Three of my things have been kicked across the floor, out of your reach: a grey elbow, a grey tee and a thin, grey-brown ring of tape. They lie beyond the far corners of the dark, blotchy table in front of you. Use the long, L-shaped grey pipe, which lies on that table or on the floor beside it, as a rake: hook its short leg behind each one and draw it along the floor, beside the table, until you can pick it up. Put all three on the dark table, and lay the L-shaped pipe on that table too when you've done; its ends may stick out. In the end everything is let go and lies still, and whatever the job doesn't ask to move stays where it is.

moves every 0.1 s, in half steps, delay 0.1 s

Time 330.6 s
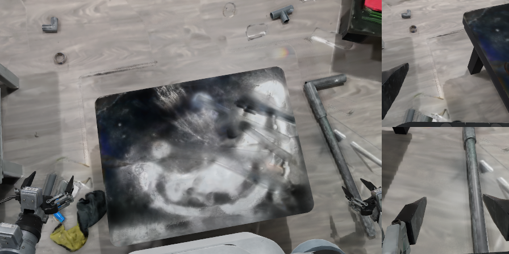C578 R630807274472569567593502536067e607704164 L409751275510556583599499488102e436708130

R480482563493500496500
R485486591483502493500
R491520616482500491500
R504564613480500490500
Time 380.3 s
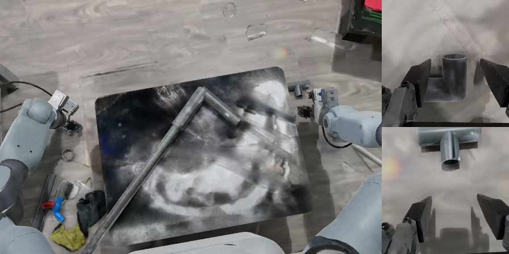C578 R606835346494591541599501512055e615681282 L391843329507599513586501449046e395709252

L501502496498498499460
L501502496498498499474
L501502498500500500474
L501502498500500500474
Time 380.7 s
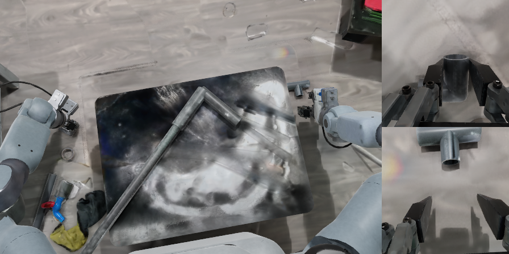C578 R606835346494591541599501512055e615681282 L391843329507599512586500450027e394709252

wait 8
L504488493501498498490
L505474489
L511436484505494497490
L520402487509492498490
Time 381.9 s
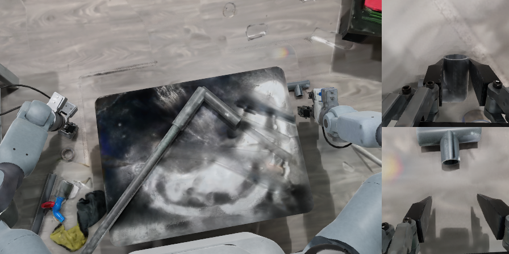C578 R606835346494591541599501512055e615681282 L391839324506599512588500453027e388705247

L535376487509494496490
L551368487510494493490
L555366488512494493490
L547368482509496498490
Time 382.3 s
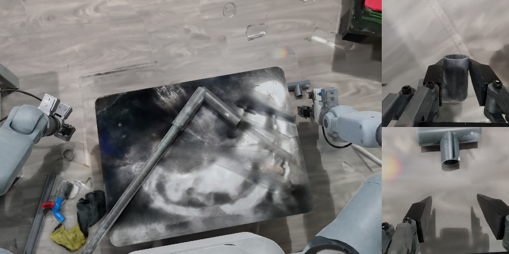C578 R606835346494591541599501512055e615681282 L396816319508598518592500461027e374690235

L554370478506498500490e464376486
L553370480508498500490
L559374481508496500490
L564378480506496500490
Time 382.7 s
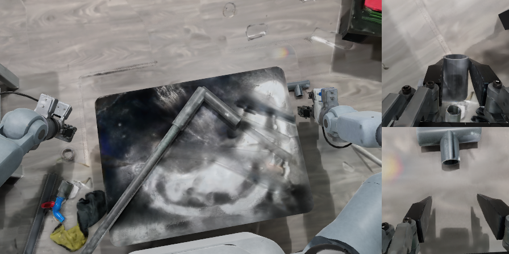C578 R606835346494591541599501512055e615681282 L406792314507597522594501466027e368669230

L573380483506498500490
L575386484506496502490
L592398484504496501490
L601408487504498501490
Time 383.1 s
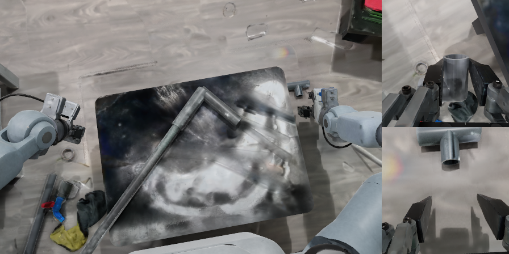C578 R606835346494591541599501512055e615681282 L421772309505597523596502471027e369655232

L617442491499500502490e533452569
L624470495496498501490e551450606
L605508496491500504490
L582534502491500504490
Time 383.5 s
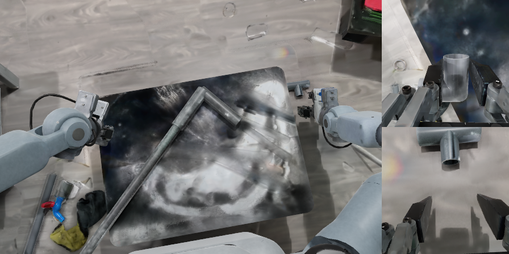C578 R606835346494591541599501512055e615681282 L444766306504598519596501473027e376649245

L559546506491498502490
L542542506494498500490
L525528509
L516516509e527488528
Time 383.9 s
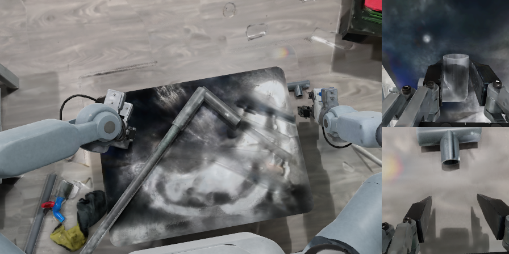C578 R606835346494591541599501512055e615681282 L454775305504599514596500473027e384650258

L506504508500500500526e522476519
L496500505500500500526
L493500504500498500523
L497494510502500501507
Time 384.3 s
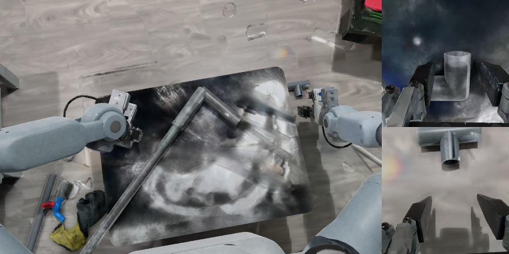C578 R606835346494591541599501512055e615681282 L455776305504599513596500474051e387649261

L500494508
L500494508
L500494506
L501496504
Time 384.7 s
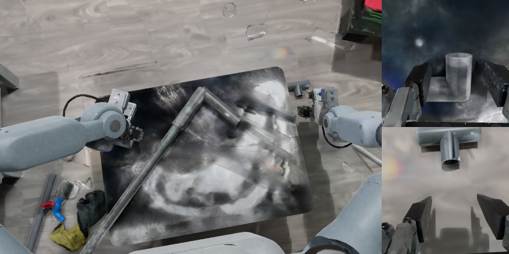C578 R606835346494591541599501512055e615681282 L454775306504599513596500474052e387649261

hold
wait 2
L500484500
L499468498
L478436490504492499505
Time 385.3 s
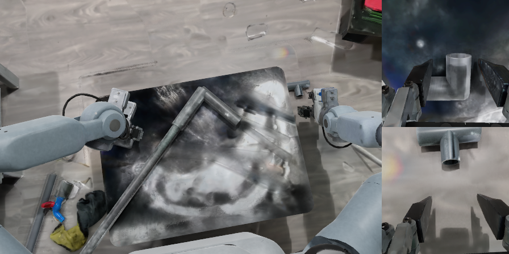C578 R606835346494591541599501512055e615681282 L454772306504599513596500474052e385646258

L459412482506484500505
L422436476506480500509e440468402
L392470472504482499507
L374520467498486501509
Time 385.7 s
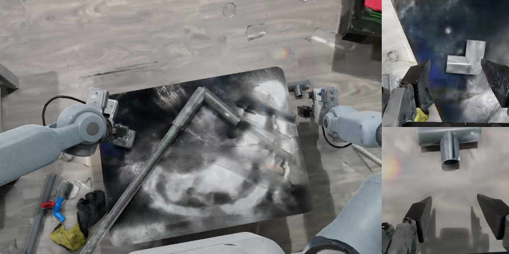C578 R606835346494591541599501512055e615681282 L439760303502598518599501486061e377643244

L380546475496490501505
L385574480492490500507
L389588481489490501505
L397600484487492503506
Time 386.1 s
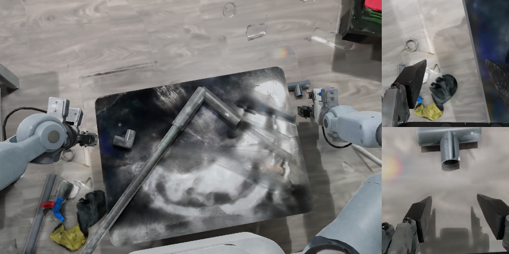C578 R606835346494591541599501512055e615681282 L417772300501599515600501491069e370648232

L402608485487492503500
L408616487485492502505e518520555
L414620488483494501500e527522574
L416622495481496503500
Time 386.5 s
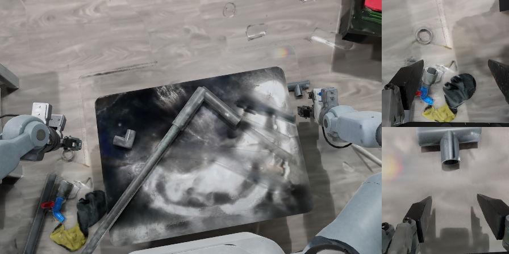C578 R606835346494591541599501512055e615681282 L402793299501600506600499494074e372655239

L422628495481494503500
L435632496481494503500
L442634498479494502500
L456620502481494503500e571596580
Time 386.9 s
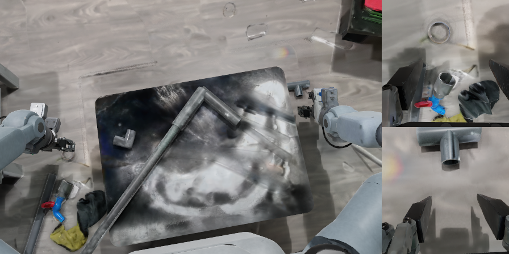C578 R606835346494591541599501512055e615681282 L391818299502600492600498497074e381667255

L462604504484494504500e573594566
L469570500488498505500
L474546497493498504500
L486522498
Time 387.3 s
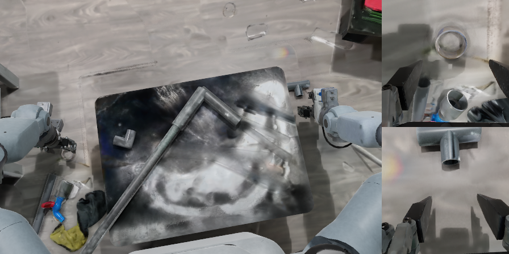C578 R606835346494591541599501512055e615681282 L386833300501599484600499499074e392681265

L493510496e514508510
L497502495e510500509
L497500497
hold
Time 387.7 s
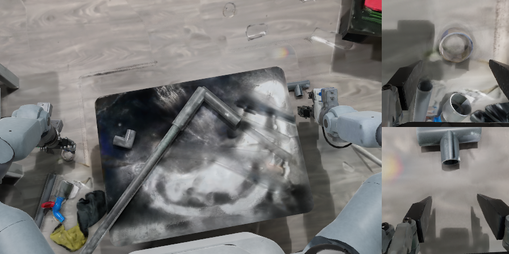C578 R606835346494591541599501512055e615681282 L386834300500599483600500500074e394683267

hold
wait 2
L501512498
L502524501
L504538501
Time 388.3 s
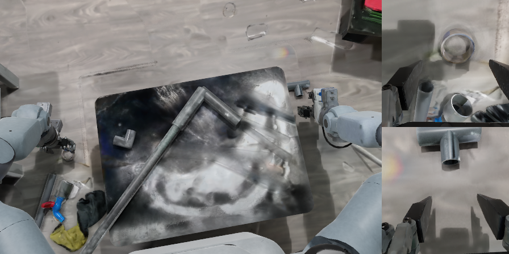C578 R606835346494591541599501512055e615681282 L386836300500599483600500500074e396685267

L505544504e539544515
L503536503500500500496e537534517
L496522499
L492510498499500502460
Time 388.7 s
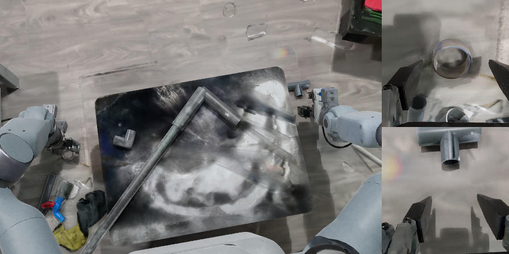C578 R606835346494591541599501512055e615681282 L387843300500599483600500500072e400691269

L498504499500500500460
L502502501500500500460
L502502501500500500460e512500510
L501502498500500500460e512500510
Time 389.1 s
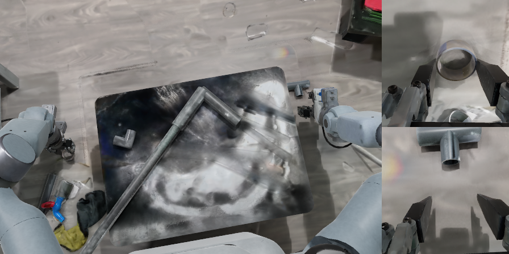C578 R606835346494591541599501512055e615681282 L386843301500599483600500501043e401692269

L501502498500502500460
hold
hold
hold
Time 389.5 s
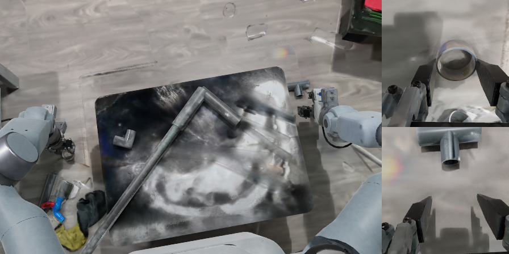C578 R606835346494591541599501512055e615681282 L386843301500599483600500500043e402690271

L501486502498506499490
L500470506498512499490
L502430521499522498490
L506400531499532496490
L513378537500540494490
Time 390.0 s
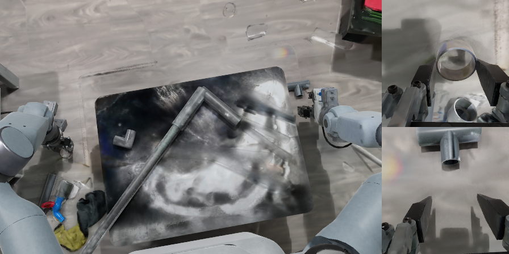C578 R606835346494591541599501512055e615681282 L386832303499598482599498484043e402680273

L521370535498542493490e519374528
L533368532498542493490e530374527
L536368533499544496490
L546374529498544493490
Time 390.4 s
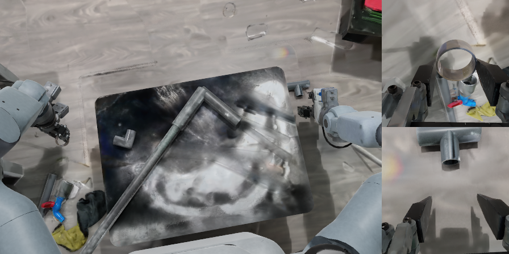C578 R606835346494591541599501512055e615681282 L392806310497598481589494454043e406657277

L554376530498542493490
L564382530500542494490
L571386530500542494490
L584396528499544496490
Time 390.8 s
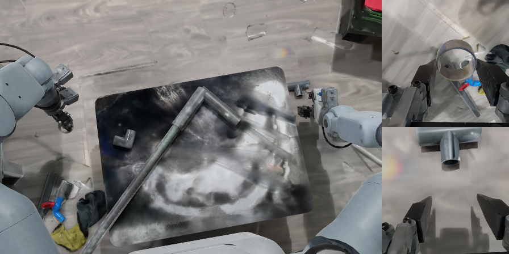C578 R606835346494591541599501512055e615681282 L405783316496598481569489429043e414637278

L589402529501544496490
L607422526503544497490
L613438525506542500490e538450490
L612478517508538502490e527480499
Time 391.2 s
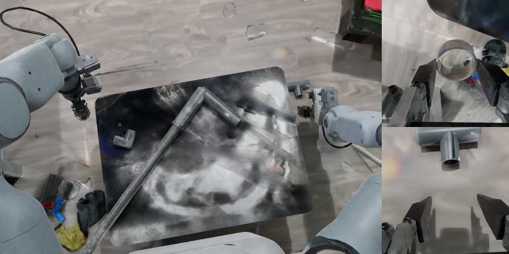C578 R606835346494591541599501512055e615681282 L424767322491598485543491410043e424625277

L606510513510532503490
L579536499507522506490
L555546490504514507490e513532520
L528538489503508505490e496530513
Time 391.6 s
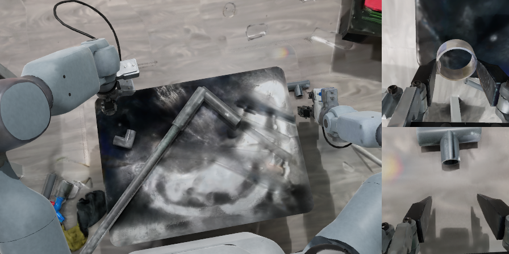C578 R606835346494591541599501512055e615681282 L440772325484599494527499404043e430625279

L521528491
L505512495501500502526
L501506496499500502526
L501502496498500499523
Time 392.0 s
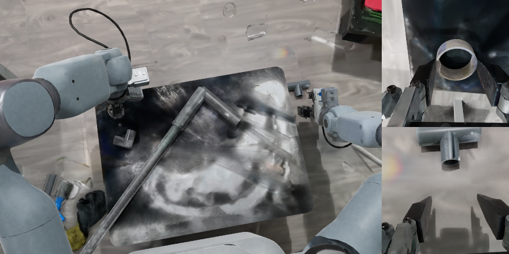C578 R606835346494591541599501512055e615681282 L443775324483599496525500403061e429628281

L499502498500500500508
hold
L497500495
hold
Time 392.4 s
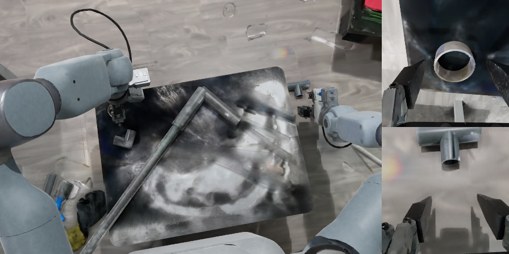C578 R606835346494591541599501512055e615681282 L443775324484599496525500403068e430628281

hold
hold
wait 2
R507490491 L502484501
R511480482 L504466501
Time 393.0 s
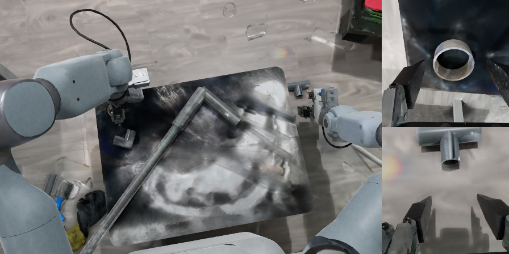C578 R606834345494591541599501513055e616679281 L442774323483599495525500403068e430626280

R526454459 L498436516500500500523
R533432441e542424468 L494414529501500498523
R539416426e554410447 L488402542502500499528e486454469
R539410420 L484402541502500501515e483460470
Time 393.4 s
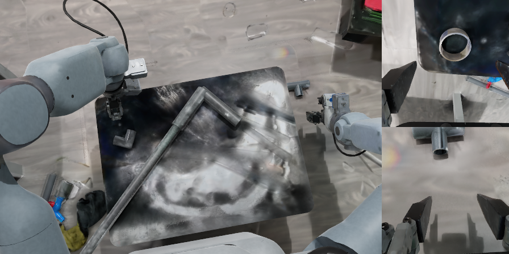C578 R613822335494591541599500513055e625669271 L441759327484598494525499403093e430619276

R542408416 L494430529502498501509
R537406419 L500452523
R526420428 L502480509
R506452462503504505500e544578282 L500492506
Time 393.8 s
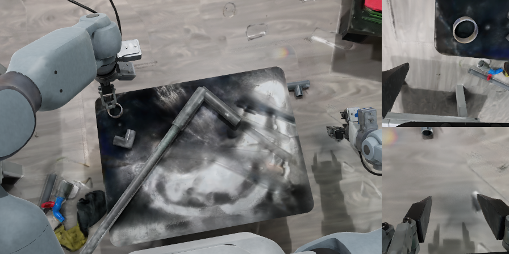C578 R622807319494591540599501512055e637657249 L440749331483598495526499404101e428615273

R528446452e532620222
R528480431e528640213
R517506411e517646222
R508556405e516654264
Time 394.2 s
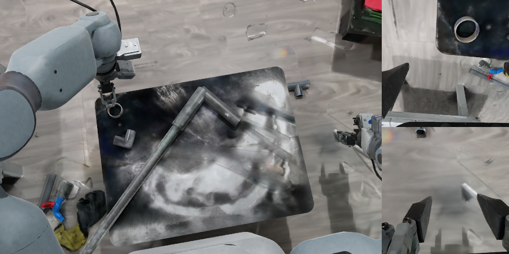C578 R629801313497591541599498512055e640654240 L440749331483598495526499404101e429614272

R503598407e514662309
R485614448e511668364
R474616491e500686380
R463590544e486706372
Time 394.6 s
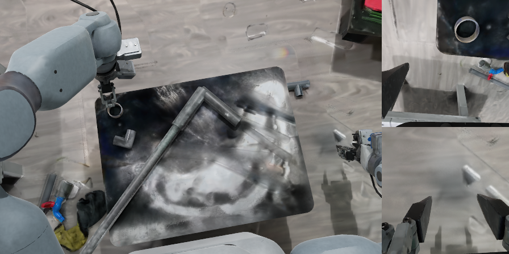C578 R626816305493591540599502513055e640668232 L440749331483598495526499403101e429614272

R471558589e470710377
R477538628502510499500e452712410
R493530645503516497500e438686468
R476518651508512500500
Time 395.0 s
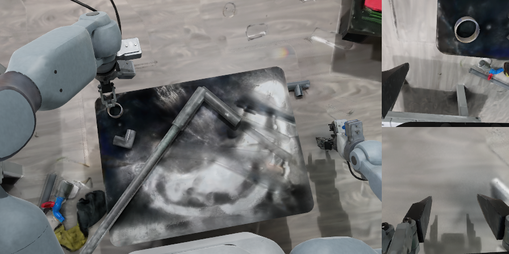C578 R618827322494592538599501513055e634697226 L440749331483598495526499403101e429614272

R456516641506502500500
R451528623
R454528620
R468524601e446536591
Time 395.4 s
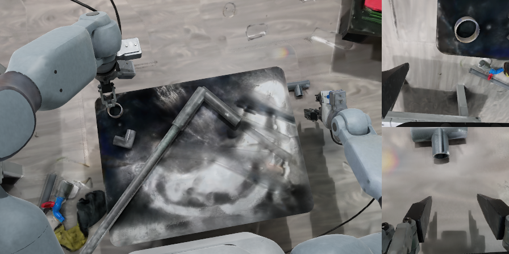C578 R608832348494591541599501513055e623715237 L440749331483598495526499403101e429614272

R477522583e454518583
R489516553
R490510535
R500506515
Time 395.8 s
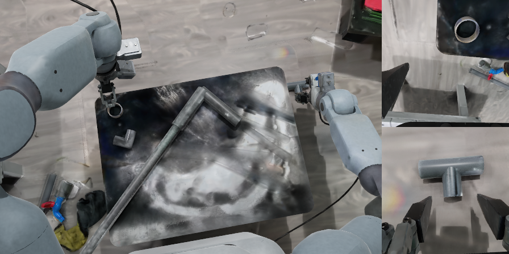C578 R604835360494591541599501512055e615720249 L440749331483598495526499403101e429614272

R501502504
hold
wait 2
R499514504
R498526506
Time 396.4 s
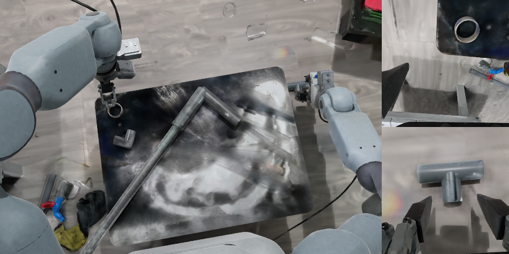C578 R605835361495591541599501512055e613721251 L440749331483598495526499403101e429614272

R498540508500498500500
R501546511498496499500
R504536507e478502533
R505522505
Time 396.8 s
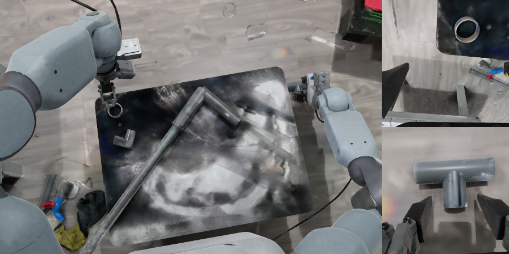C578 R603843362493591540599501514055e609723255 L440749331483598495526499403101e429614272

R505508504500500500460
R500504500500500500460
R499500502500500500460
R499500502500500500473
